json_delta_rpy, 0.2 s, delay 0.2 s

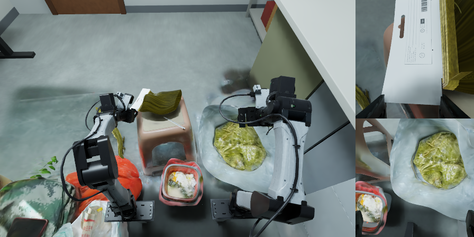R 269 -266 714, 47 3 -88, 3 -100 -1, 98. L 445 250 526, 65 -29 -70, -34 -94 7, 49. Camera -107 20 1297, 55 -1 -84, -2 -100 0

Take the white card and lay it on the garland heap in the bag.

{"left": {"position": {"x": -0.2, "y": 0.2, "z": -0.9}, "grip": 0.44}}
